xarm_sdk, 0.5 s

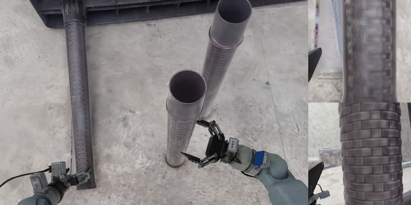R 386 -49 368, 36 88 32, 92 -38 1, 101. L 378 307 74, 56 -37 -74, -6 -91 40, 100. Camera 110 67 1452, 34 -3 -94, -9 -100 0
right.set_servo_cartesian([386.1, -49.2, 368.4, 0.9, -71.5, -113.4])
right.set_gripper_position(850)
left.set_servo_cartesian([378.5, 307.0, 74.1, 151.5, -32.2, 12.2])
left.set_gripper_position(842)

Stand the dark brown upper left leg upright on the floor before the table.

right.set_servo_cartesian([353.6, -132.0, 369.7, 1.0, -71.4, -113.9])
right.set_gripper_position(848)
left.set_servo_cartesian([329.1, 338.7, 141.5, 151.5, -32.5, 12.1])
left.set_gripper_position(848)
